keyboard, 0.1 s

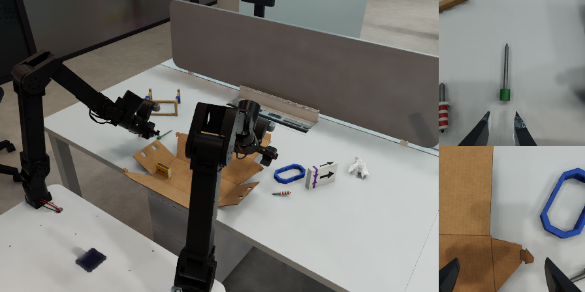R 110 744 1004, 27 82 51, 83 6 -55, 75. L -244 787 1204, 41 71 57, 81 -1 -58, 22. Camera 833, 0 57 82, 100 0 0

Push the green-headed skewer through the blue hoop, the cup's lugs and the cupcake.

R> d12 f4 k1 e4 L> x1
